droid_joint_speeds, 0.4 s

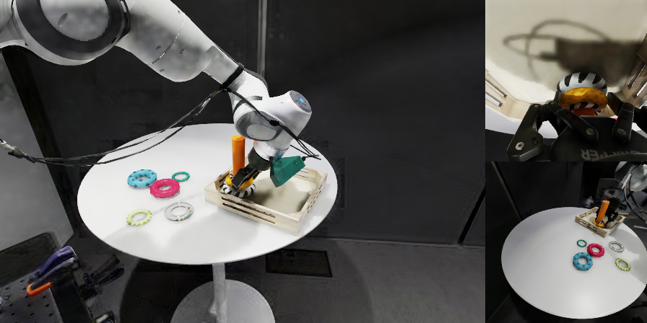R joints 5 54 -13 -80 47 117 -127, 695 44 41, -6 49 -87, -99 -11 0, 85. Camera 189 -478 520, 61 63 -48, 72 -69 0

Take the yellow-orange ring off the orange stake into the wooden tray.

[-0.01, -0.18, -0.01, -0.07, -0.07, -0.09, 0.07, 0.49]
